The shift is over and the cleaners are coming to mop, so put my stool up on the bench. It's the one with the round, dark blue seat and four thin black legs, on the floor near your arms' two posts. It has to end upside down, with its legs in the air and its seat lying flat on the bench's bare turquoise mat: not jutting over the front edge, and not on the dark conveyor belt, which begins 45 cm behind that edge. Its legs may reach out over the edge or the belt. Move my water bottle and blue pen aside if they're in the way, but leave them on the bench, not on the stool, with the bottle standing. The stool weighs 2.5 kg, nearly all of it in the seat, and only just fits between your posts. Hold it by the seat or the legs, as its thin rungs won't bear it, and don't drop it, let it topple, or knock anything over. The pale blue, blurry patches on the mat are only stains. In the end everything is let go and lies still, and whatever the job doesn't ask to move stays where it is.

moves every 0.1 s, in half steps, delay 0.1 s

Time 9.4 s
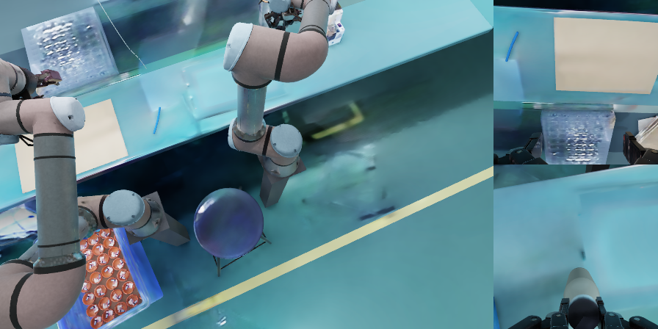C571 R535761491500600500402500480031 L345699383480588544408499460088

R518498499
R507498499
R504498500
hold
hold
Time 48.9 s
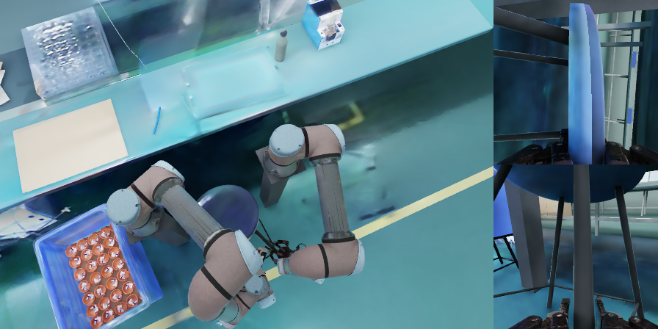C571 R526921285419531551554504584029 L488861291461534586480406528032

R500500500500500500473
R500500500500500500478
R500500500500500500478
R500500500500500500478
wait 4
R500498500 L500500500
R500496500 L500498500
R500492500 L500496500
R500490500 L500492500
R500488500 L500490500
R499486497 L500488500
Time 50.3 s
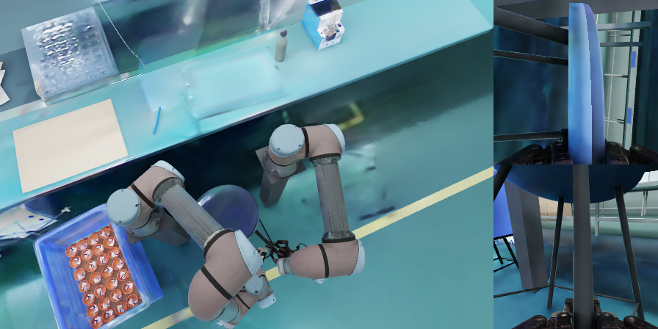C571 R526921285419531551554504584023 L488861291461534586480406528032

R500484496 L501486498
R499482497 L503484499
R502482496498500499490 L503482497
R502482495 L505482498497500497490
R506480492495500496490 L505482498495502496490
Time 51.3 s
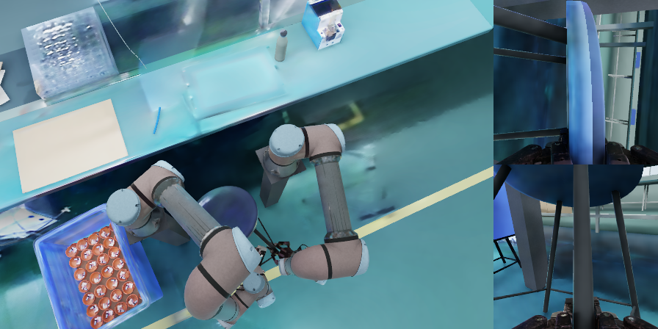C571 R527915282420535549554506584022 L487857291462538584477408532033

R517462477487500490490 L505478498487500490490
R518462475487500490490 L505478498487500490490
R518462475487502490490 L504478500485500489490
R518460475487502490490 L504480500485500489490
R519460473487502490490 L506480501485502489490
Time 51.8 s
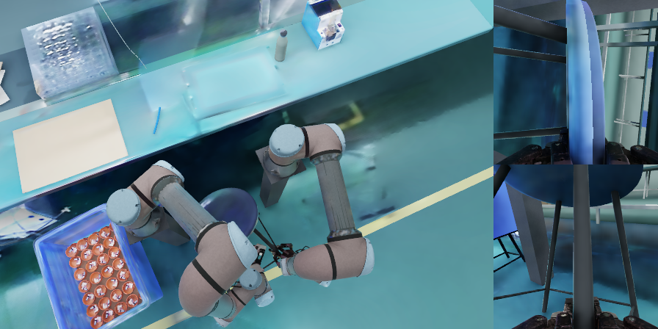C571 R530910279422541547555508583022 L487855291464545582473411537033

R514470480490500493490 L506484501489502491490
R514470480488500492490 L504486500487502490490
R514470478488500492490 L504488500487502490490
R517468477487500490490 L506488501486502487490
R518464475485502489490 L505488502484502486490
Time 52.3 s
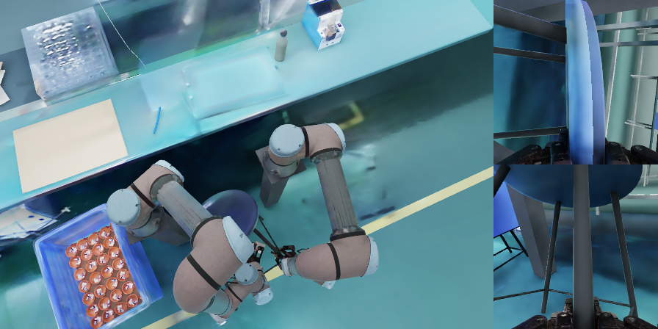C571 R532905276424548544555511582022 L487853291467552579470415543033

R519464473485502489490 L505488502484502486490
R519464473485502489490 L505488502484502486490
R519464473483502488490 L505490502482502485490
R518462475483502488490 L505492502482502485490
R518462475483502488490 L505492504482502485490
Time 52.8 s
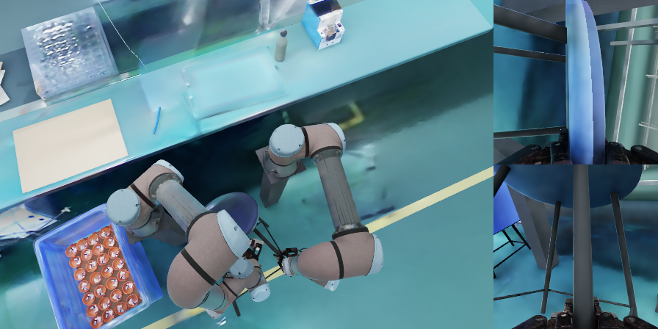C571 R535900272428555541557515581022 L487852292471560575465421550033

R516462474483502488490 L505492504482502487490
R516462474482502487490 L505492504482502487490
R515466476485502489490 L505492502483502488490
R513464477483502488490 L503494503483502488490
R513462477483502488490 L503494503484502486490
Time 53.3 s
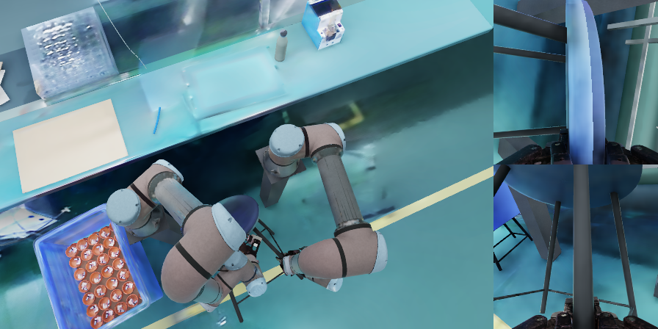C571 R538895268432563536558518579022 L487852293475568569461428557033

R513460477483502488490 L503494503482502485490
R513458477483502488490 L503494503482502485490
R513458477483502488490 L505492504482502485490
R511462481485502489490 L505492504483502488490
R511462481485502489490 L505492504483502488490
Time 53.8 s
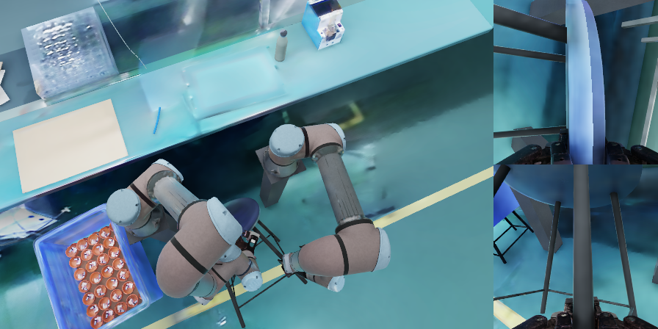C571 R540889265436570531560521577022 L487852293480575563457435563033

R509460480483502488490 L504494506483502488490
R509458480483502488490 L502494505482502487490
R509456480482504487490 L502494505482502487490
R508454482482504487490 L502494505482504487490
R507458484483504488490 L502494505483502488490
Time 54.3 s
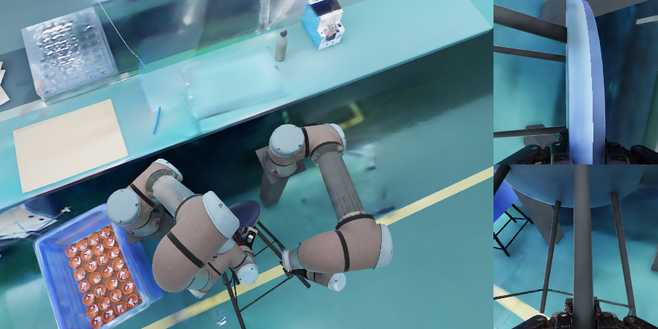C571 R541883261441577525563524574022 L487851294486582556454445569033

R507458485484502491490 L502494505483502488490
R507456485484502491490 L502494505483502488490
R507454485483502490490 L502492505483502488490
R505452485483502490490 L502492505482504487490
R505452485482504487490 L503492508482504487490
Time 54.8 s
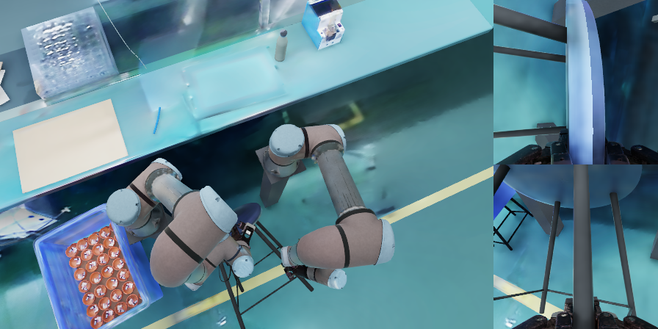C571 R543877259446582519565527571022 L487851295491587549452453574033

R504456486483504488490 L502494505483504488490
R504456486483502488490 L502494505483502488490
R503456488483502490490 L502494505483502488490
R503454488483502490490 L502494505483502488490
R502452490483502490490 L501492507482502487490
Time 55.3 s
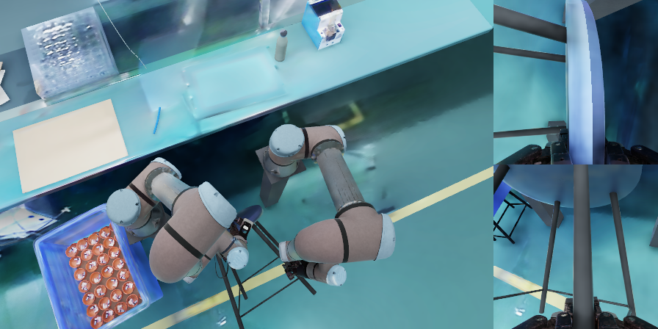C571 R543871258450586513568529568022 L487851296496591542451462578033

R501450487483504490490 L503492508482502487490
R500452489483504490490 L501492507483502488490
R500452489483504490490 L501492507483502488490
R500452491483502490490 L501494507483502488490
R499450493483502490490 L501494507483502488490
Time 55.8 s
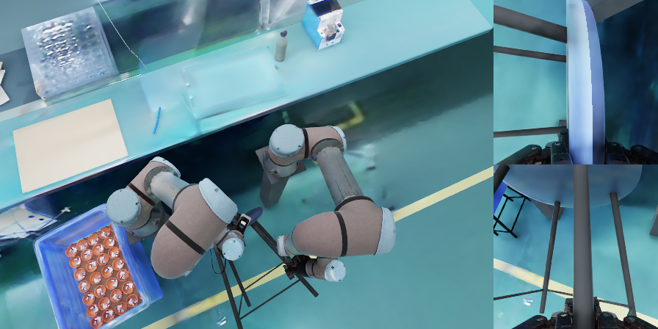C571 R543863256456589506570531564022 L487850297502594533450472582033

R499450493483502490490 L501494507483502488490
R499450493483502490490 L501494507483502488490
R499452493483502490490 L501494507483502488490
R498454495483502490490 L501494507483502488490
R498456495484502491490 L502494505484502491490
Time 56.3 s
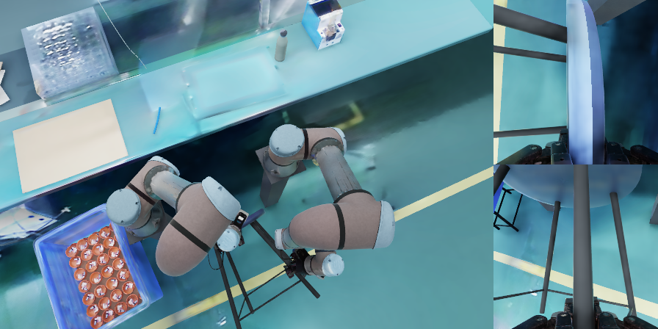C571 R543857256460592499572532561022 L487850298507596526450481584033

R497460497486502492490 L502494505486502492490
R497462497486502492490 L500494504488502492490
R497466497488502492490 L500496504488502492490
R496470498489502495490 L500496504490502493490
R496472498491502496490 L501496503490502493490
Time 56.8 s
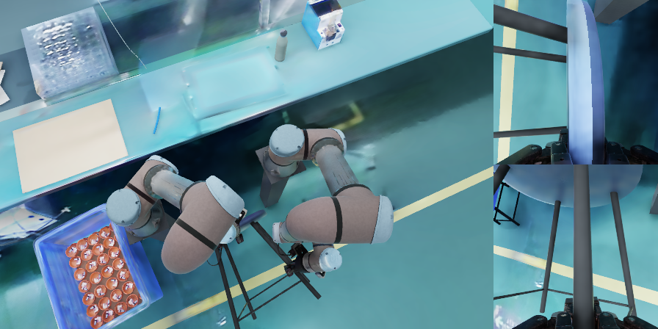C571 R543851256464593492575533558022 L487850298512598518450490586033

R496476498491502496490 L501496503492500494490
R496476498491500496490 L501496503492500494490
R497478497493500497490 L501496503494500495490
R499480497493500497490 L501494503494500495490
R499482497495500498490 L501494503495500496490
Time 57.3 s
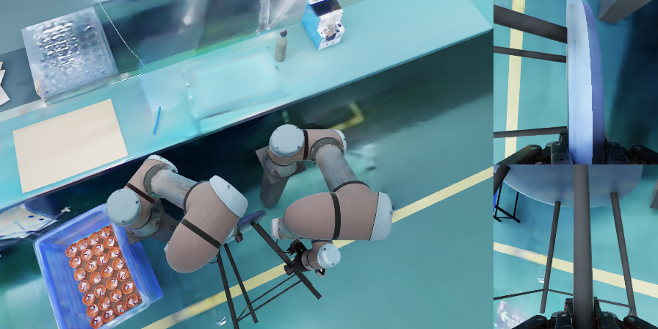C571 R543848256466593489576534556022 L487850299514598514450494587033

R499484497495500498490 L501494503495500496490
R499486497 L501496503
R499488497495502498490
R497488497 L500498500496500498490
R497488497
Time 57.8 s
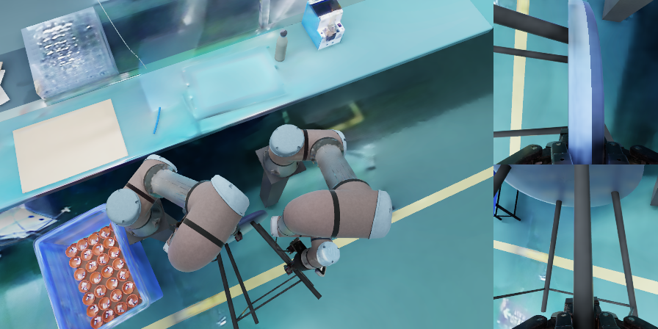C571 R543846256467594487576534555022 L487849299516598512450498587032

R499488497495500498490 L500500500
R499488497 L500500500496502498490
R499488497
R499490497
R499490497496500498490
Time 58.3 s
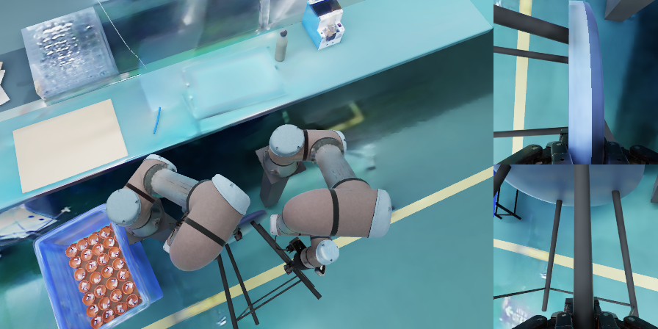C571 R543845256468594486576535554022 L487849299517598510451500587032

R499490497
R499490497 L499500502498500499490
R498490499496502498490
R498490499
R498490499 L499500502498500499490
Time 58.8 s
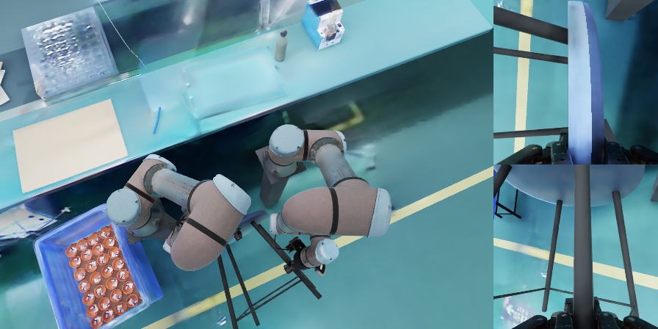C571 R542844256468594485577535554022 L487849299518598509451501587032

R499492497496500498540
R499494497496500498540
R499494497498500499540
R499496497498500499540
R499496497498500499540
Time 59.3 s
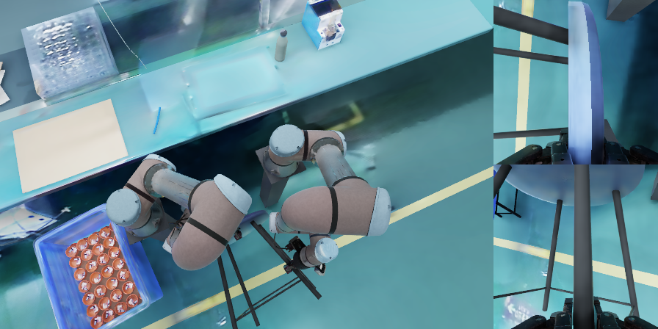C571 R542843256469594484577535553032 L486849299518598509451501587032

R500500500500500500540 L500500500
R500500500500500500532 L500500500500500500468
R500500500500500500526 L503500499500500500468
R500500500500500500525 L502502501500500500469
R500500500500500500517
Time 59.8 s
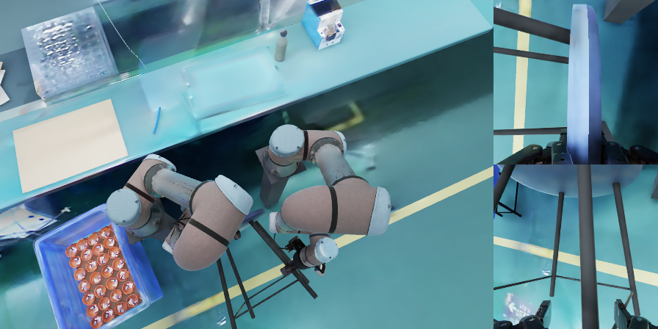C571 R542843255469594483577535553077 L485850300516598509451500587032

L505500498
L506500496
L506498496
L506498496
L505498498
L503498497
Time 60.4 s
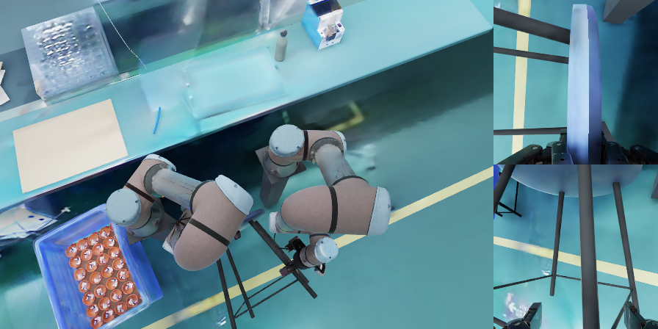C571 R542843255469594483577535553088 L485850300516598509451500587032

hold
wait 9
R527484484494494499500
R594436448477476498500
R690372415457456494500
R679378421459458494500
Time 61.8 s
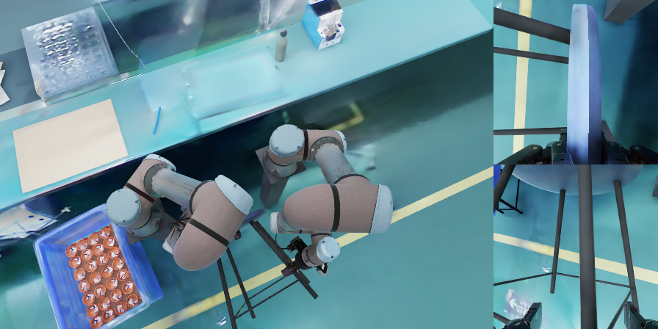C571 R548839252471593477574537556088 L486850300517598509451500587032

R747332421447446487500
R693368447458458490500
R727344464454452486500
R669382480468464488500
R655392491470468489500
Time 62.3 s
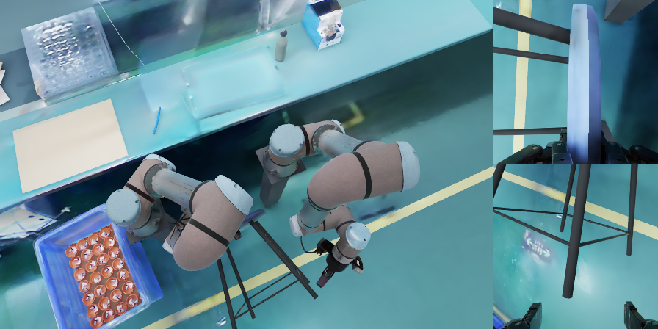C571 R577819243483586452563547562088 L486850300517598509451500587032

R606426498480478491500
R569450498487486494500
R540472498493492497500
R521484498
R512492499
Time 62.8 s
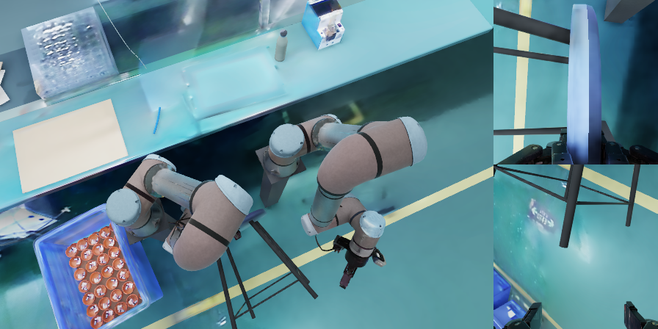C571 R593809242493581442558551564088 L486850300517598509451500587032

R505494498
R503496499
hold
hold
hold
